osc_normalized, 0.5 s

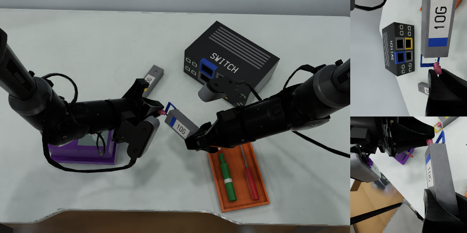R 266 -48 121, 9 69 -72, 51 -65 -56, 24. L 342 33 112, 45 -68 -59, -46 39 -80, 10. Camera 1 0 707, 48 -1 -88, 0 -100 1

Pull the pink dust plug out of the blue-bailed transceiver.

[0.229, -0.090, 0.087, -0.002, -0.060, -0.187, 1.00, 0.113, 0.166, -0.083, 0.103, 0.132, 0.185, 1.00]
